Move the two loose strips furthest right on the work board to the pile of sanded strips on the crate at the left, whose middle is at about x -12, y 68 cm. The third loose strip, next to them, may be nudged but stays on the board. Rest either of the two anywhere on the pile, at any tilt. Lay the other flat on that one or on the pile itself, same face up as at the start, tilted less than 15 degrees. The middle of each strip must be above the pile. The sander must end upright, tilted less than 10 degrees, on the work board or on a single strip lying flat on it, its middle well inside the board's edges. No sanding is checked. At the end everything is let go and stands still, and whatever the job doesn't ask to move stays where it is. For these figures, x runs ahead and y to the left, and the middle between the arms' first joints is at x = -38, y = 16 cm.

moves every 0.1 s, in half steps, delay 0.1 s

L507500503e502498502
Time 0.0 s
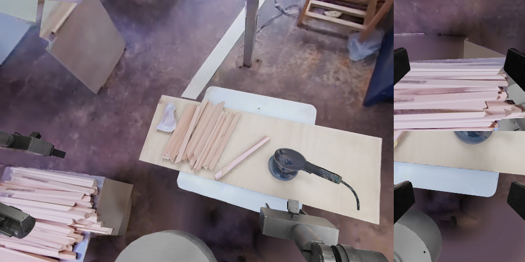C568 R543698257501596529598504483094e549684189 L337695309501600503599500484094e322669254

L531496507497500496500e512492510
L561496515495496493500e523484519
L586494521495494491500e533476527
L607492522492492489500e539468532
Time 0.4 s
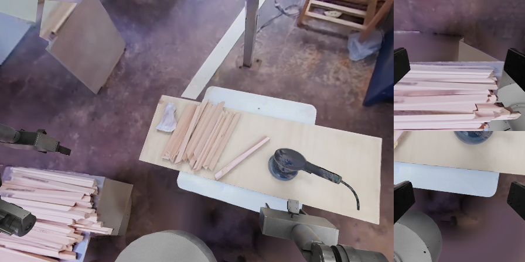C568 R543698258501596529598504483094e549684189 L345695311503600501599497489094e325666257

L625486521490490489500e547458539
L636482513486488490500e553450542
L641480507485486492500e557444542
L641476498483482495500e559440539
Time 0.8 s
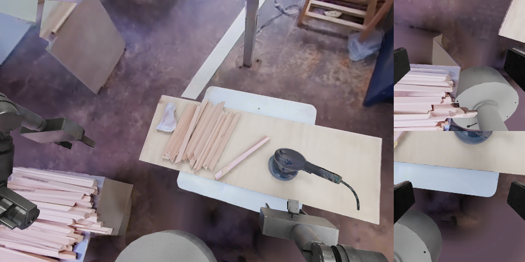C568 R543698257501596529598504483094e549684189 L371694315511599493599489501094e335658264

L636474489481480497500e560436537
L629470484484478498500e558434534
L618470480484478502500e555432530
L604470476484478504500e554434524
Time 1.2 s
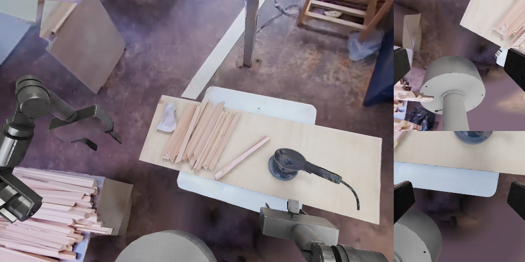C568 R543698257501596529598504483094e549684189 L399689313514597482597490522094e346644272

L587472476487478506500e549438519
L574474478489480506500e543444514
L558478481491482505500e534454509
L540482486492486503500e525466506
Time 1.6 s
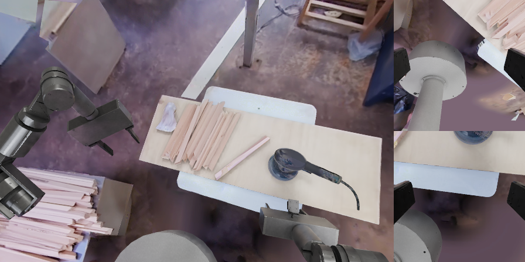C568 R543698257501596529598504483094e549684189 L416685309513596474591498541094e355633276

L525486492496494501500e517480503
L512492496e508490501
L505494495
L503496495
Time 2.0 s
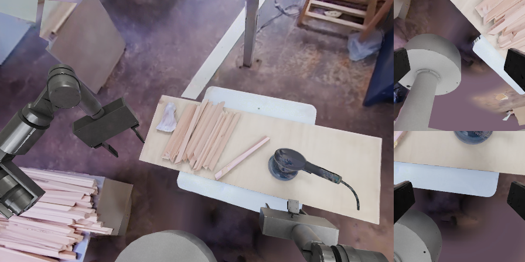C568 R543698257501596529598504483094e549684189 L420684308514595473589501546094e358629277

L504496497
L506494497
L504494497
L502498498
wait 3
R497504509500504502500e492500503
R487518532499518506500e474502514
R471536561498532510500e450502528
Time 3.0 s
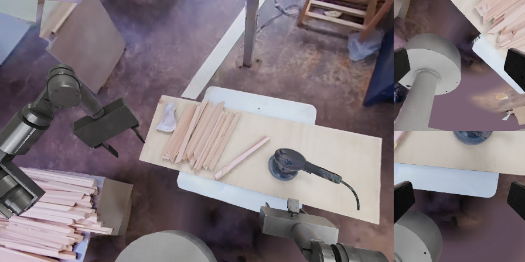C568 R543700259501596529598505479094e547684190 L421683308514595473589500546094e358629277

R456554582496542511500e427502538
R441570592493550509500e410498544
R426578595493552505500e396492548
R414578588494548499500e390486547
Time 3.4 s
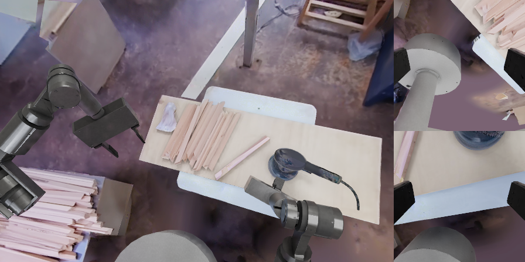C568 R533713277504597524584510447094e531684198 L421683308514595473589500546094e358629277

R407578577495542491500e387478542
R403566568498534486500e390474535
R408550557503526483500e401472527
R418534545505516483500e418474519
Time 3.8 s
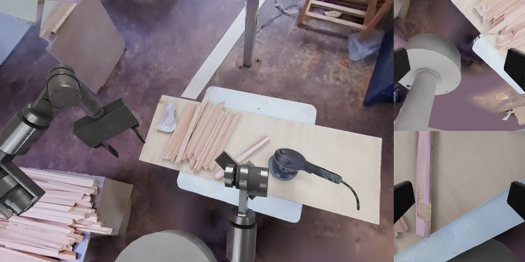C568 R515729292518597518564503423094e509680206 L421683308514595473589500546094e358629277

R434520532506508487500e437478514
R462510518505504491500e465486507
R483502507e486494504
R498500502
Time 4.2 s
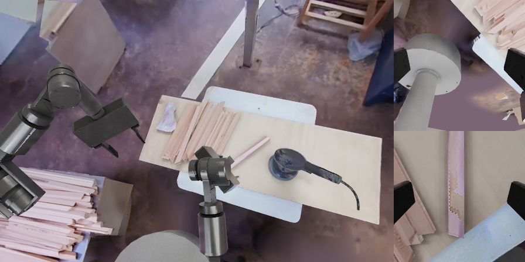C568 R503733298527594520559500419094e497676208 L421683308514595473589500546094e358629277

hold
hold
hold
R503506506500500500460
R505514509500500500460
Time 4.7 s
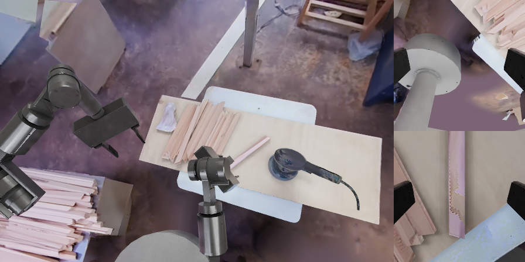C568 R503733298527594520559500419084e498676209 L421683308514595473589500546094e358629277

R508518513500500500473
R510520515498500500488e527498516
R510518513498500500495e529498516
R512516512
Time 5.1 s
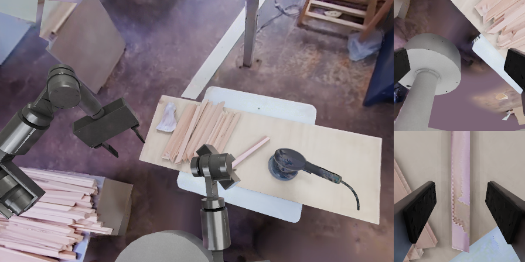C568 R504737301527594519559500419048e500675211 L421683308514595473589500546094e358629277

R505518507
R500520502
R500520500
R500520500e516504500
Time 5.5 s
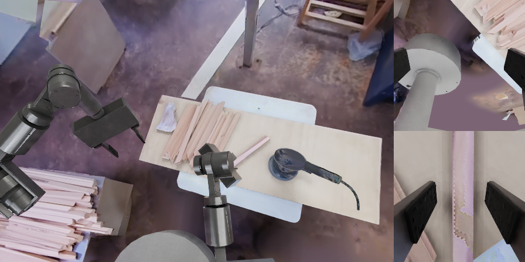C568 R506741303527594520559500419047e502675212 L421683308514595473589500546094e358629277

R500512498500500500460e516504502
R502504498500500500460
R500500500500500500473
R500500500500500500480
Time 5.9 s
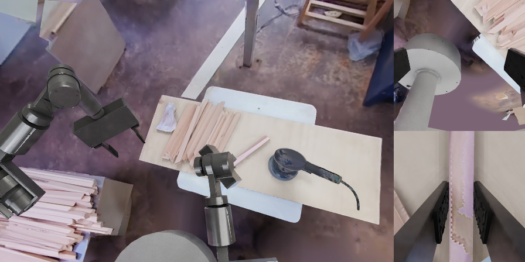C568 R505743302527594519559499419021e504676212 L421683308514595473589500546094e358629277

R500500500500500500480
R500500500500500500480
R493470497500498500490
R485438496500494500490
R466440489500480500490
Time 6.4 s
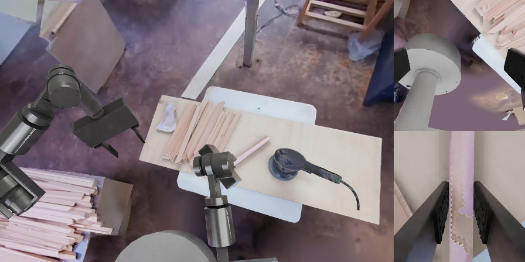C568 R505739302527594519559499420021e504676212 L421683308514595473589500546094e358629277

R447450482500468500490
R436454480500464500490
R434460476500464500490e508510489
R434458476500464502490e513508494
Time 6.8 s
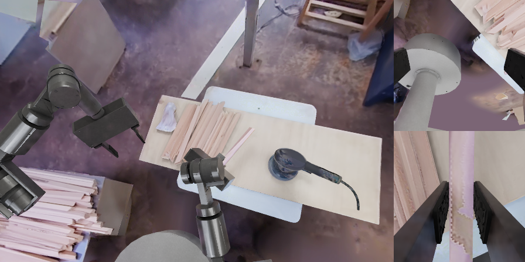C568 R493727299522594526577500436021e502677210 L421683308514595473589500546094e358629277

R436458476500462500490
R434458476500464500490
R432458478500464500490
R434458478500462500490
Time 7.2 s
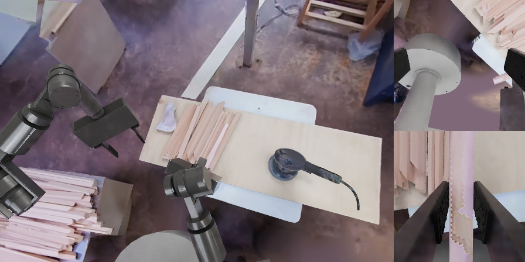C568 R479718294514594531592500460021e502677209 L421683308514595473589500546094e358629277

R434458478500462500490e508492515
R434458476500464502490e509490521
R434456476500464500490
R434456478500464500490
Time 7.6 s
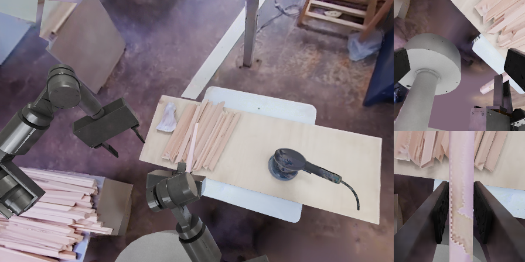C568 R464709288504594533599500488021e502676211 L421683308514595473589500546094e358629277

R432456478500462502490
R432456476500462500490e496480529
R432456476500464500490e497474533
R434456478502464500490
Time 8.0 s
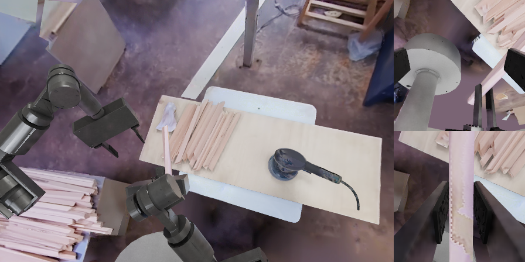C568 R450700283494594532599501517021e499672216 L421683308514595473589500546094e358629277

R434456478502462500490
R447456482500470500490
R460454488500478502490e493468533
R479450493500488502490e500466536
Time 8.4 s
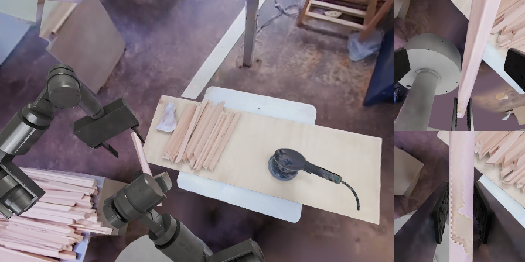C568 R437690278486594531591501541021e495667221 L421683308514595473589500546094e358629277

R496446499
R500470500
R498492500
hold
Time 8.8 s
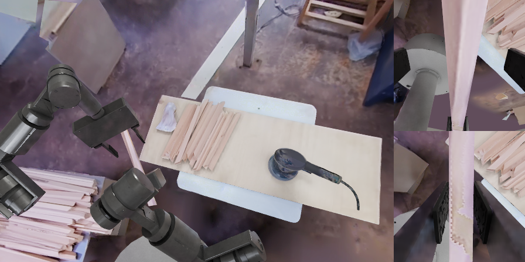C568 R436682278485594531590500544021e495661227 L421683308514595473589500546094e358629277

hold
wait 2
L500492500500500500460
L500486500500500500460
L500492500500500500460
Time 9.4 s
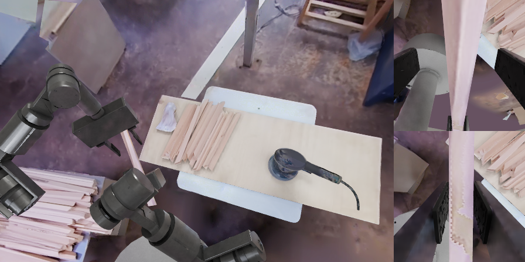C568 R436682278484594531590500544021e495661227 L421683308514595473589500545066e358629277

L500498500500500500460
L500500500500500500460
L502500500500500500474
L500500500500500500479
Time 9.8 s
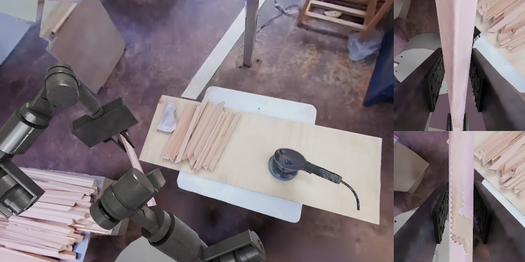C568 R435682278484594530589501545021e495661227 L421682308514595473589500545022e359628277

L500500500500500500479
L500500500500500500479
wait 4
R500500500500502500516
R500500500500502500516
R500500500500498498508
hold
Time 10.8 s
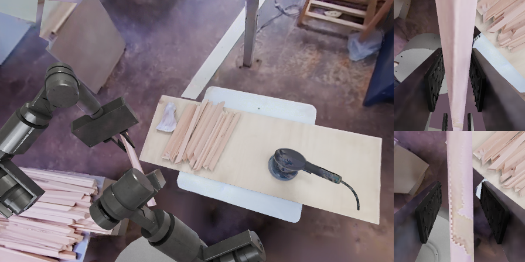C568 R435682278484594531590501543037e495661227 L421682308514595473589500545022e359628277

hold
hold
R503484493500500500540
R506464489500500500540
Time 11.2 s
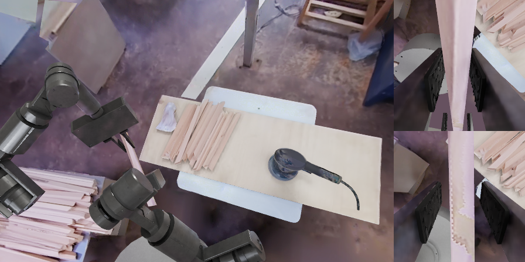C568 R435681277485594530590501543047e494661227 L421682308514595473589500545022e359628277

R506458489500500500537
R506458487500500500517
R503476491
R500494498
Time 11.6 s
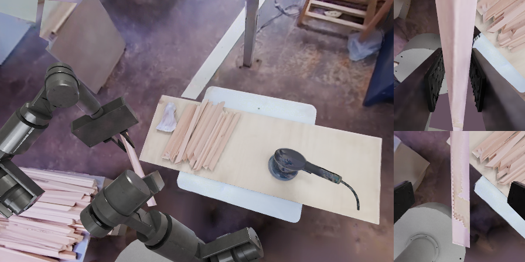C568 R437674275485594530590501543094e493658229 L421682308514595473589500545022e359628277

hold
hold
L494504501e496506499
L476514500497504494490e481528495
L449526500496508486490e462556488
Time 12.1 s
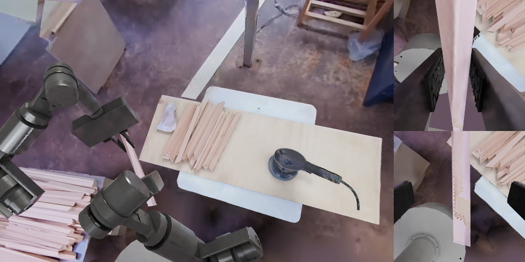C568 R437673275485594530590501543094e493657229 L420682307515595472590499544022e357630276

L415542501496508484490e440582479
L382556498497506482490e426596467
L351568495499502482490e413610451
L318578486502500486490e403612434
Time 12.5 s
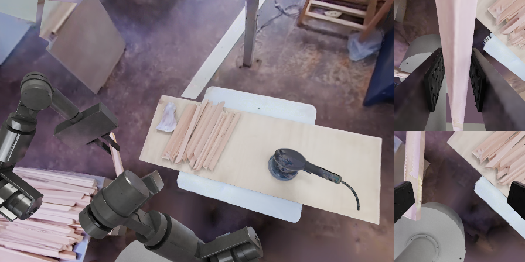C568 R437673275485594530590501543094e493657229 L400691307525592469591488539022e344647270

L289578470505496491490e396608419
L268576451508492499490e395600407
L258566430509492505490e395588397
L263554407508492511490e401572394
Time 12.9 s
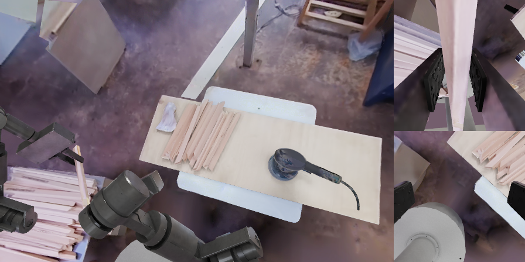C568 R437673275485594530590501543094e493657229 L354706300531592475590481539022e323669253

L276534397509490517490e409556395
L304518395507492519490e423540405
L343506403505494517490e437526419
L387498424504494516490e452516441
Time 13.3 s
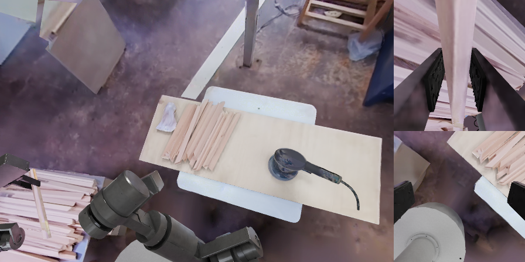C568 R437673275485594530590501543094e493657229 L309712279521596482590488543022e305680233

L436498453502498510490e474508466
L477498483e490502489
L496500499
hold
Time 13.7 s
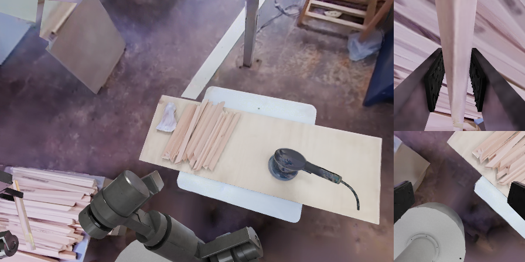C568 R437673275485594530590501543094e493657229 L297711270516597484590493544022e299682225

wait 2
L500502500
hold
L500504500
L500506500
L500506500
L500504500
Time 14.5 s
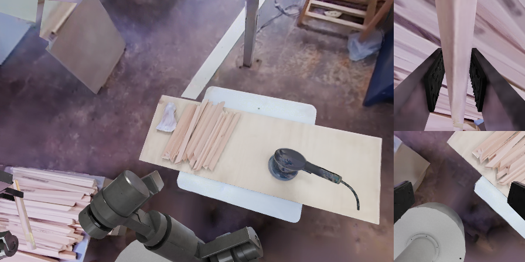C568 R437673275485594530590501543094e493657229 L297712270516597484590493544022e299682225

L500504500e484500490
L500506500e482498489
L500506498
L500506500
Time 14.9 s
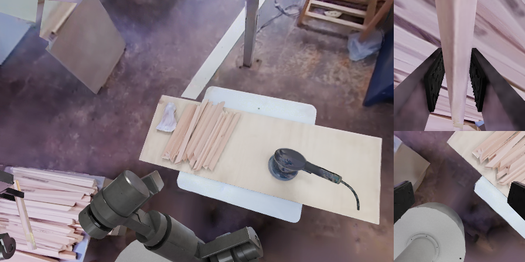C568 R437673275485594530590501543094e493657229 L296713270515598484590493544022e297682224

L500506500
L500504500
L500504500
L500506500e485498492
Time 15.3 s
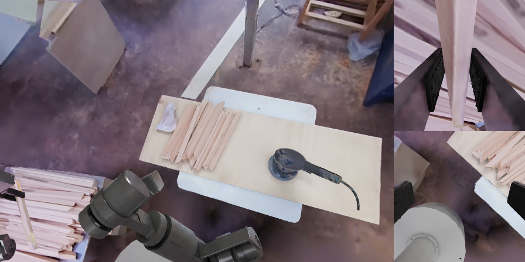C568 R437673275485594530590501543094e493657229 L296714270515598484590493544022e297682223

L500506500e482498491
L500506498
L500506500
L500504500
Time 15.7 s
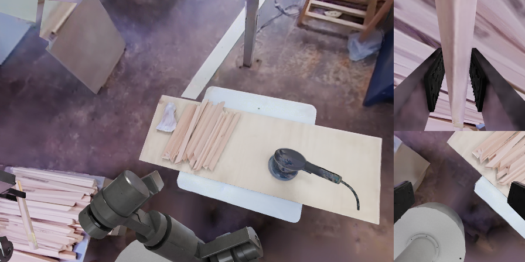C568 R437673275485594530590501543094e493657229 L296715270515598484590493544022e295682222

L500504500
L500506500
L500506500
L500506500e485498492
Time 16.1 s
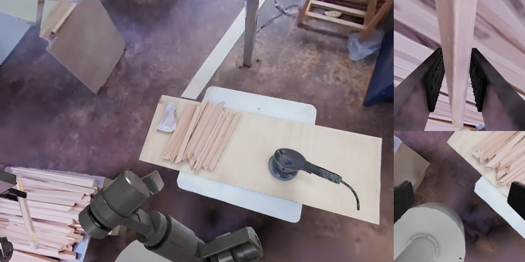C568 R437673275485594530590501543094e493657229 L297716270515598484590493544022e294682221

L500506500e484498490
L500504498
L500504500
L500506500
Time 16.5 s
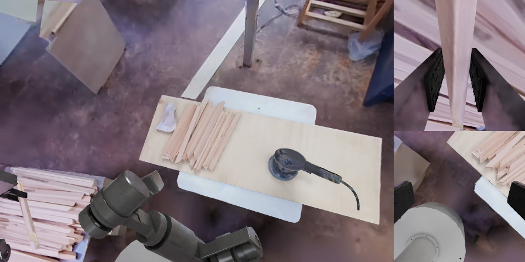C568 R437673275485594530590501543094e493657229 L296717270515598484590493544022e293681220

L500506500
L500500500
L500500500
hold
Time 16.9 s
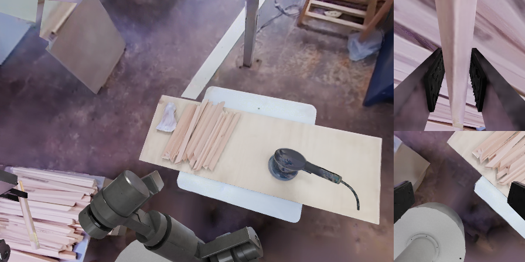C568 R437673275485594530590501543094e493657229 L296717270515597484590493544022e292681220

L500500500
L500498500
L500496500
hold
L500498500500500500514
L500500500500500500513
L500500500500500500507
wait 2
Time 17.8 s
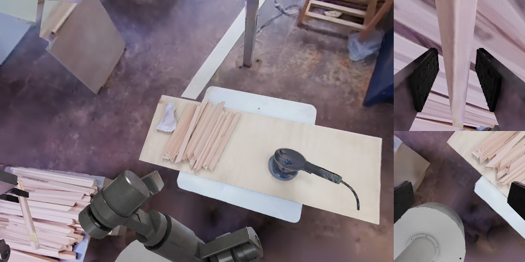C568 R437673275485594530590501543094e493657229 L296717270515597484590493544035e292681220

hold
L499480504
L496460511
L490446524500500500529
L483438535500500500529
L485446533500500500511e469464545
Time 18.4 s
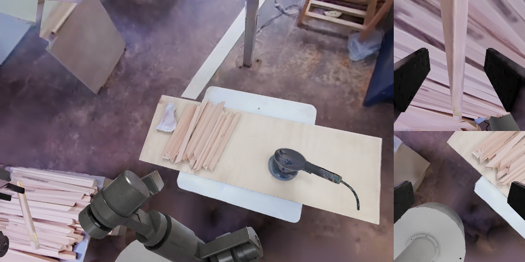C568 R437673275485594530590501543094e493657229 L295708273515597484590493543059e291678227

L488456528e464468532
L492476515
L497494505
hold
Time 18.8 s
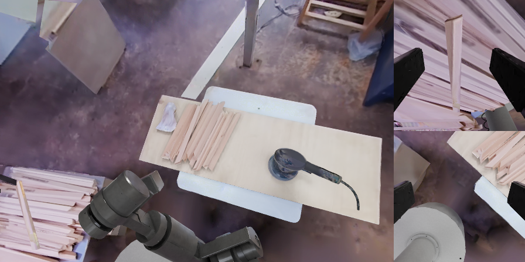C568 R437673275485594530590501543094e493657229 L292700278515598484590493544064e287672234

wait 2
L513502508500500498500e507500505
L549508527499502492500e521498521
L597512552496502486500e543494542
L643512573491502483500e564486563
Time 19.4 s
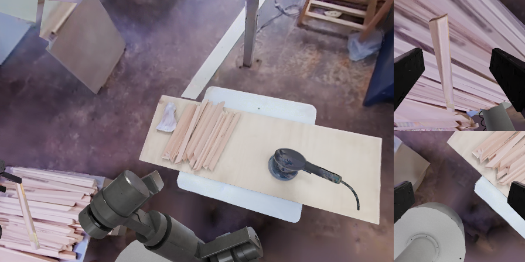C568 R437673275485594530590501543094e493657229 L300702282519597482590491544064e290672237

L683504583489506483500e581476581
L715492582490506485500e597464590
L736478573488506488500e609450592
L748466557487508494500e620432593
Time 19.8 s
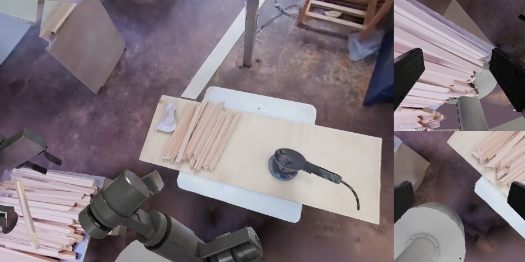C568 R437673275485594530590501543094e493657229 L341703299529592473589485543064e308666254

L741452542492506501500e623416588
L726448524495506507500e623406576
L698446514498502512500e617398565
L671448504502498516500e611398548
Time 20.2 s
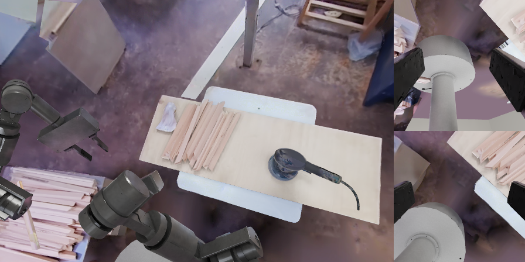C568 R437673275485594530590501543094e493657229 L390694307526591467591490541064e333649271

L640454501507498517500e596406532
L604464502508496515500e578416520
L571472501508496511500e554438512
L540482500505498507500e533462505
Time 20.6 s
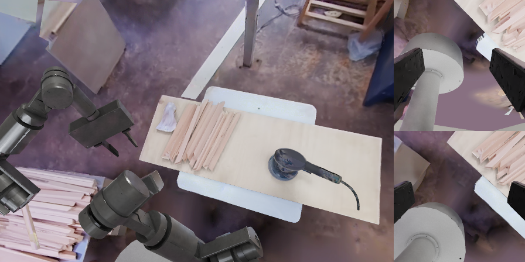C568 R437673275485594530590501543094e493657229 L418685307516594471590499544064e352630278

L514494500e514486502
hold
hold
hold
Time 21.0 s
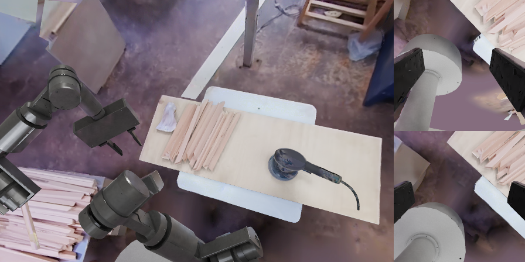C568 R437673275485594530590501543094e494658229 L421684308513595473590500544064e355626279

hold
R508514513500506500500e508504499
R531548546496522503500e530516497
R567592583494544503500e558530493
R608632607494560503500e581540487
R649662613496568501500e598546479
